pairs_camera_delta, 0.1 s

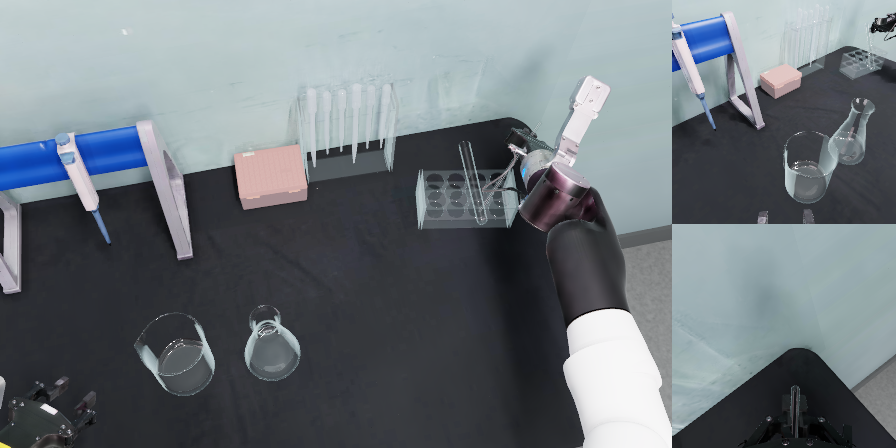R 314 -143 1204, 11 -43 90, 89 45 11, 6. L -332 217 926, 37 -39 84, 90 39 -21, 35. Camera 1103, 0 -48 -88

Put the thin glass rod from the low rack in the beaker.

R: position x=+16 y=-23 z=-16 rotation rx=-0.1 ry=+0.1 rz=-0.1 grip=-6 | L: position x=+0 y=+0 z=+0 grip=+1
